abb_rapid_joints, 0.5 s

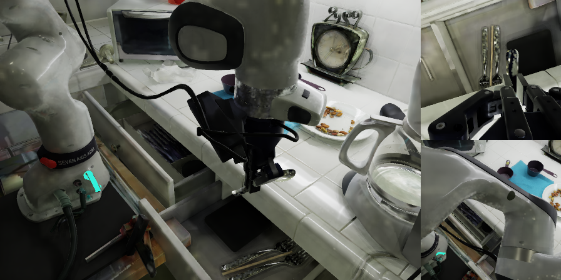R joints -42 -10 -23 -141 -4 133 -42, 192 -417 287, 1 1 -100, 33 94 1, 12. Camera -131 -672 691, 52 60 -60, 76 -65 1
MoveAbsJ [-42.3,-9.6,-23.2,-141.3,-4.2,132.7,-42.4], vmax, fine, tool0;
g_MoveTo 12.2;

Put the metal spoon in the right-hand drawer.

MoveAbsJ [-45.2,1.1,-27.9,-140.6,0.7,141.8,-42.3], vmax, fine, tool0;
g_MoveTo 0.2;
